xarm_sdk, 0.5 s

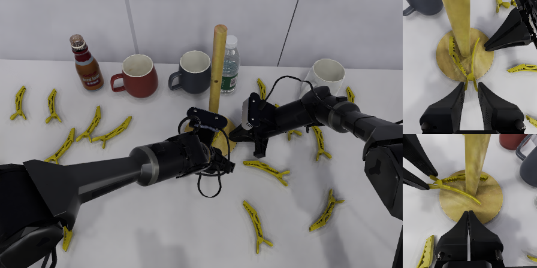R 416 -82 23, 7 72 -69, 100 -7 3, 0. L 347 -10 42, 45 -16 -88, -33 -94 0, 23. Camera 1 4 695, 53 0 -85, 2 -100 2
right.set_servo_cartesian([415.8, -81.6, 23.0, 177.5, -46.0, 87.8])
right.set_gripper_position(0)
left.set_servo_cartesian([346.7, -10.4, 42.2, -179.8, -28.7, -19.4])
left.set_gripper_position(196)

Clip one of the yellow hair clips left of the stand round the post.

right.set_servo_cartesian([411.2, -87.3, 6.3, 179.6, -44.5, 86.3])
left.set_servo_cartesian([371.6, -16.8, 37.1, -180.0, -28.2, -18.8])
left.set_gripper_position(0)
